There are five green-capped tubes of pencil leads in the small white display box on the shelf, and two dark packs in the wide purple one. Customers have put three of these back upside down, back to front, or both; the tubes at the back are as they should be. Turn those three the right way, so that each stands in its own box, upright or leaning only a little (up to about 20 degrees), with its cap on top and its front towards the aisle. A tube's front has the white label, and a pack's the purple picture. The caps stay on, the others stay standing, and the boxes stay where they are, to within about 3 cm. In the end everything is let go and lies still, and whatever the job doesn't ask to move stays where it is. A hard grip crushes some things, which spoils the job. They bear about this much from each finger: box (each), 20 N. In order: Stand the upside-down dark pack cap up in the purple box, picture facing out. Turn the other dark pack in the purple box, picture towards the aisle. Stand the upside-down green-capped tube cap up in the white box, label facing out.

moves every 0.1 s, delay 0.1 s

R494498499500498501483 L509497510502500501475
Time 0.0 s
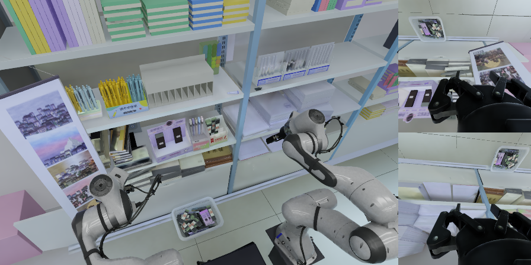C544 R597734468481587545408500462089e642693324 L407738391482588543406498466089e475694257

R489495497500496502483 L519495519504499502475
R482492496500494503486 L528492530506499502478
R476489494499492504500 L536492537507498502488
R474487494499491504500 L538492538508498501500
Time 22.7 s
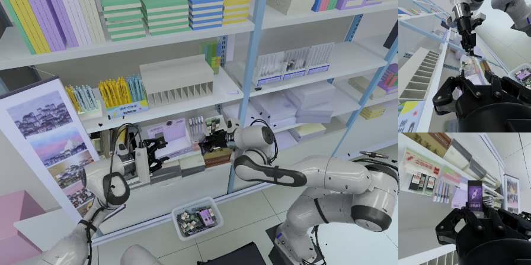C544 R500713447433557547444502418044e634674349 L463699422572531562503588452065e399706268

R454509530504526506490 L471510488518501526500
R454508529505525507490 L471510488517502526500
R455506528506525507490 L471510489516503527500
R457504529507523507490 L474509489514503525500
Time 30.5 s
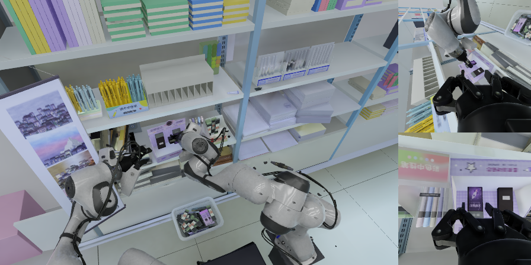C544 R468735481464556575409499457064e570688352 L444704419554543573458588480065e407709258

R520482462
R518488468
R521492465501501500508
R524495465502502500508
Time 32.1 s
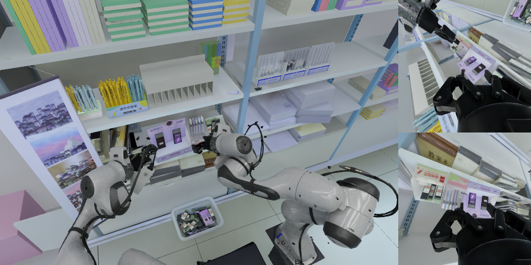C544 R497721453450562560427508432072e617677339 L448706424542546579444581483065e412702259

R530484487500484501500 L492518521500492521500
R535482485500483501500 L493519522499491522500
R540480483500482500500 L493520524499491523500
R536480484500485501500 L493518520499492520500
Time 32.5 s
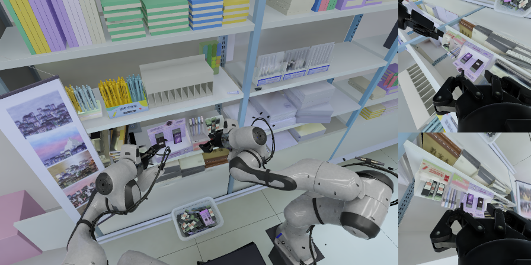C544 R505718452442564551441510420072e630675344 L449709429528551582430569481065e421693262

R538478483501485502500 L493520523498491522500
R538478481501484503500 L493521525498491524500
R529482483500487503500 L494522528498490527500
R521486485500492504500 L495523530497489529500
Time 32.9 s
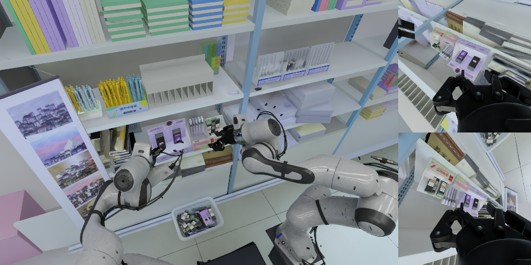C544 R514714450438565543453512413072e641677346 L450713433514554583421556477065e432685266

R512490488499496504500 L494523533495489529500
R506493490499499504500 L494522535494490529500
R505494491499499504500 L493521540493490528500
R504493492499500504500 L493520544493490528500
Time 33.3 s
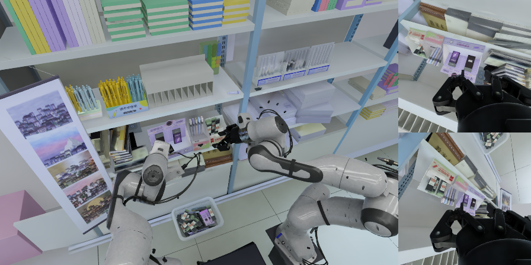C544 R518713448435565539459513410072e647679346 L452719440491556582410532468065e453676274

R504493493499500504500 L491519547494492522500
R504494495499500503500 L489517546495493516500
R503497498 L488514542496495511500
R502499500 L487510536497496508500
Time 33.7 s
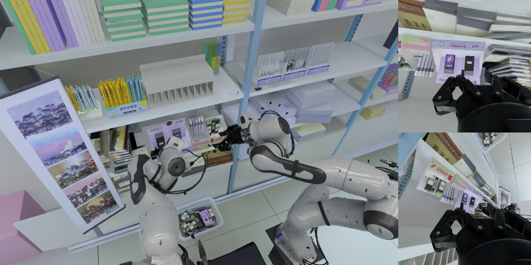C544 R518711446433563538458511410072e649680345 L453726451470556577408506461065e472672290

L488507530498497505500
L489504526499498503500
R498501501 L489503522
R498501501 L489502519
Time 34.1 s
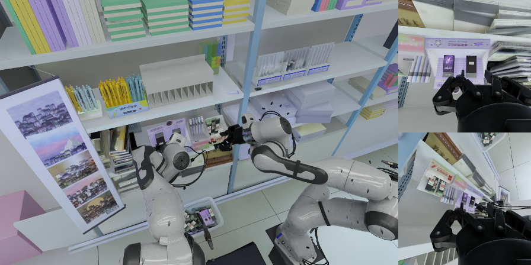C544 R519711446433563538458510410072e650681345 L452729458467556576409501459065e475670299

R498500501 L489502517
R498500501 L490503516
R498500501 L490503516
R498500501 L490502515
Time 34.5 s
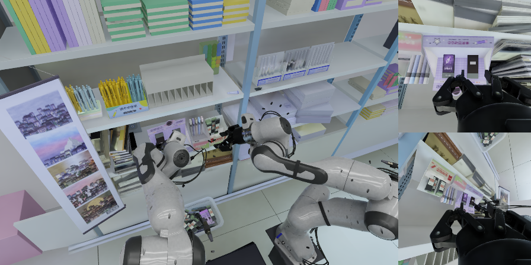C544 R519711446433563538458510410072e650681345 L452730462466556576409501459065e475669303

R498499501 L490501512
R498498501 L490500509
R499498501 L491499507
R499497501 L491499506
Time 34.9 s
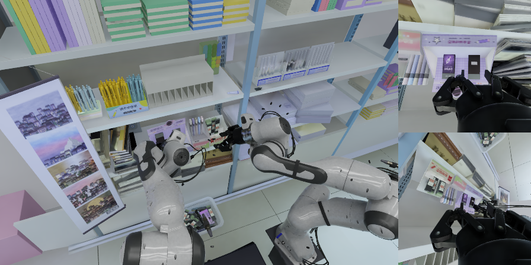C544 R519711446433564538458510410072e650681345 L452731464466556576409501459065e474669306

R499497501 L492499505
R499498501 L494500503
L497500502
hold
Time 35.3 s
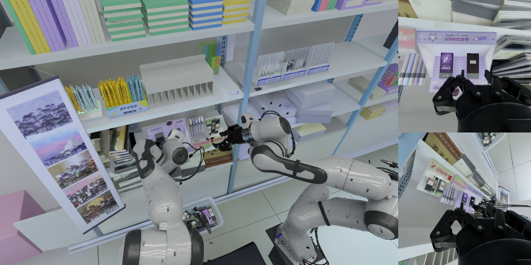C544 R519711446433563538459510410072e650680345 L449730465465556576409500458065e474669307

hold
hold
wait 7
L497505504500499501493
L494509508501499501493
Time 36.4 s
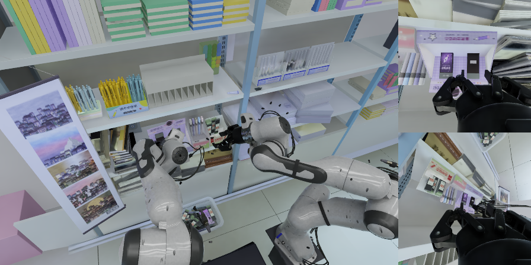C544 R519711446433564538459510410072e650680345 L450730466466556576409500458064e474669308

L494509509501499501495
L495508512
L497506513
L498506514
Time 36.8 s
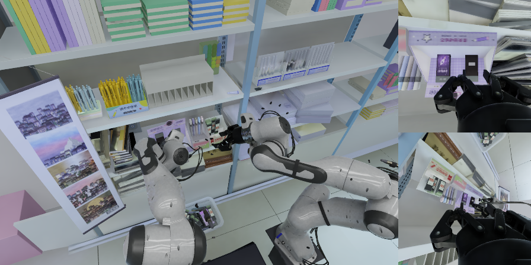C544 R519711446433564538459510410072e650680345 L447733467462555575410498456058e476669311

L499505512501502498500
L500505512500502498500
L500505512500502498500
L500505512501502498500
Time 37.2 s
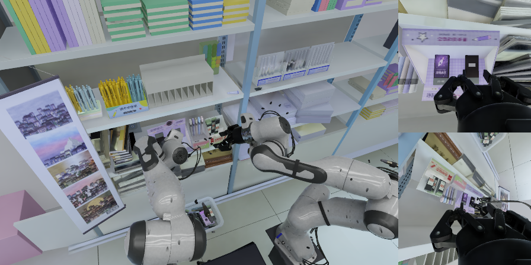C544 R519711446433564538459510410072e650680345 L446734469462555575410498456058e476669314

L499505513501502498500
L500504510501502498500
L501502508500503498500
L503500506500503498500
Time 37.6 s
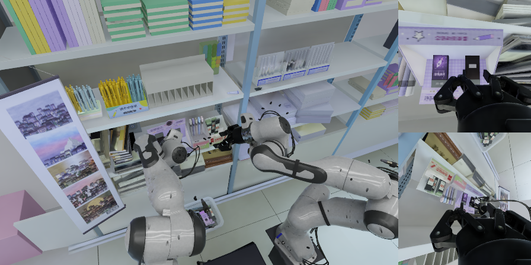C544 R519711446433564538459510410072e650680345 L445736471462555575410498456058e475669317

L503500505501503498500
L503500504501503498500
L503500504
L502501503
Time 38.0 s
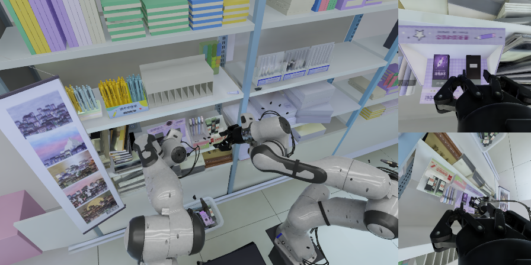C544 R519711446433564538459510410072e650680345 L446736472463555575410499457058e475669317

L501501502
hold
hold
hold
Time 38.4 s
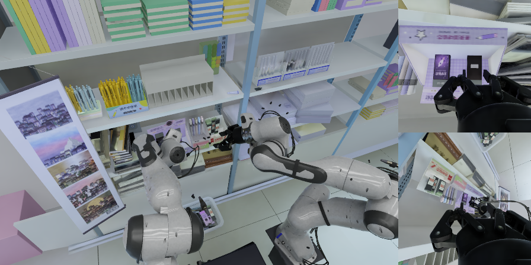C544 R519711446433564538458510410072e650680345 L446736472465555576409501458058e474669318

hold
hold
L500500500499500501460
L500500500499500501460
L500500500499500501460
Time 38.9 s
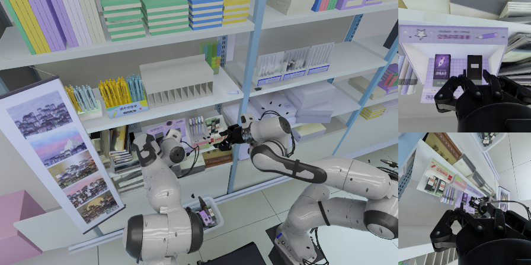C544 R519711446433564538458510410072e650680345 L446736473465555576409501458050e474669318

L500500499499499501460
L500500499499499501460
L500500499499499501460
L500500499499499501460
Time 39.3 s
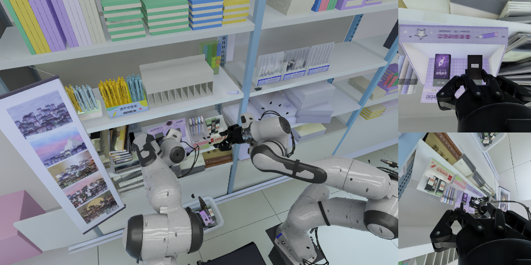C544 R519711446433564538458510410072e650680345 L446736473465555576409501458044e474669318

hold
hold
hold
hold
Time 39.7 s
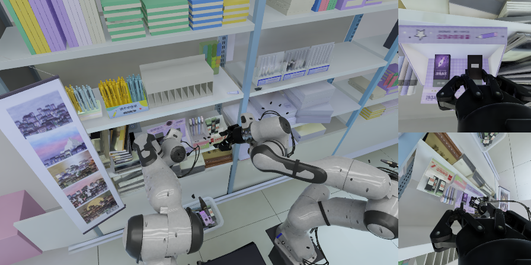C544 R519711446433563538458510410072e650680345 L446736473464555576409499458044e474669318

R501497497501498500500 L503491493502500500490
R502493494501496500500 L506481487504500501490
R503487491501493500500 L509470478509500503490
R505484487500490500500 L510462470513500506490
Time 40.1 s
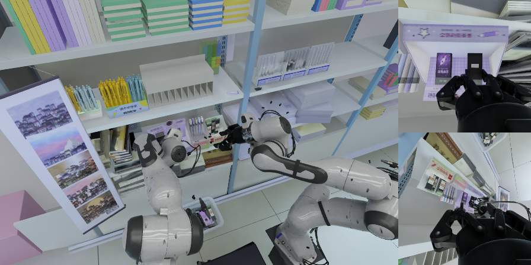C544 R519710446432563538460512409072e650681345 L447733472465554576409500458044e475669316

R504485487499490500500 L508467470513499506490
R503485485498490500500 L510473462510499504490
R502486484498489500500 L513479455506500502490
R502487484499489500500 L517483452504501500490
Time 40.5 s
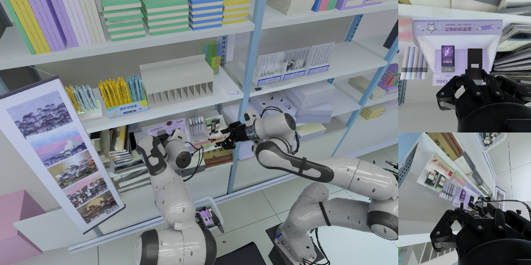C544 R521705444430562535466514407072e653682345 L451724466463545581409498459044e482672307

R502484483499488500500 L522484453501508500490
R503483481499487500500 L526485456499514500490
R502485483498489500500 L520489465499513500490
R503484483498488500500 L521491471498516501490
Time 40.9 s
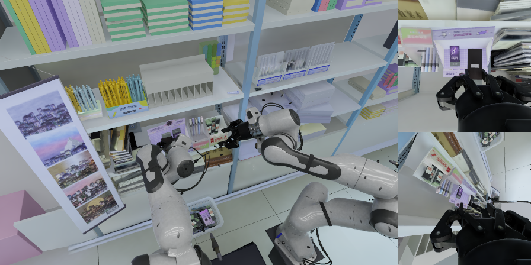C544 R522701441427562529475515404072e657683347 L459718455470544585406498467044e478673292

R503482482499487500500 L524491475498520501490
R504480481499485500500 L529488476499524502490
R504478480500484501500 L533486475500526501490
R505478479500484501500 L535485475501527501490
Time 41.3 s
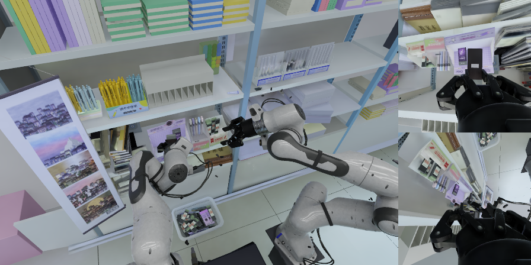C544 R523695437424561522485517403072e661685349 L466714449485546588401495486044e463672284

R505478479500484501500 L536484474502528501490
R505478479499484501500 L537482474503528501490
R505478479499484501500 L537481473504529500490
R504478480500484502500 L536481473505528500490
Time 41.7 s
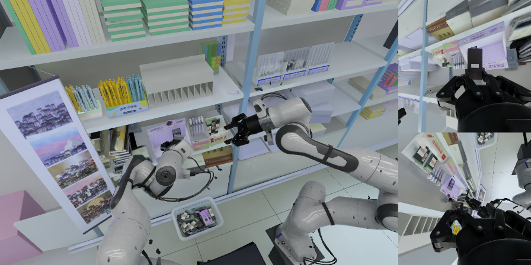C544 R525689433421560514497519402072e665686352 L476710444508546588401492513044e443673281

R504478480500484502500 L536480472506528500490
R503479480500484502500 L535480471506528500490
R503479480500484502500 L535480471507527500490
R502481481499484503500 L534479470507527499490
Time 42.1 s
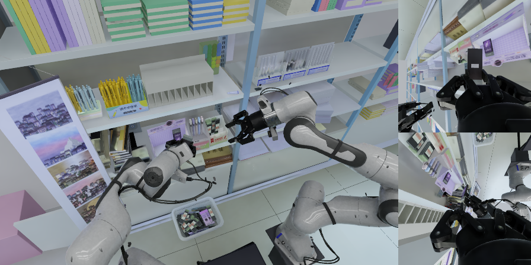C544 R527682428419558505509522403072e668687356 L486705439531543585408489539044e423678283

R501482481499484503500 L533479470508527499490
R500484481499484503500 L533479470508527498490
R499485482499484503500 L533478471509527498490
R496489483499484504500 L532477471510527497490
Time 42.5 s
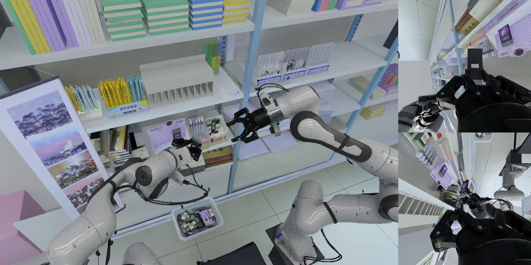C544 R528677424417556497521525405072e671687361 L497700433551539577422484560044e404686290

R494492484499483504500 L532476472510527497490
R490498486499483504500 L531474473511526496490
R486502488499484504500 L530472474512526495490
R485504491499485504500 L528472476512525495490
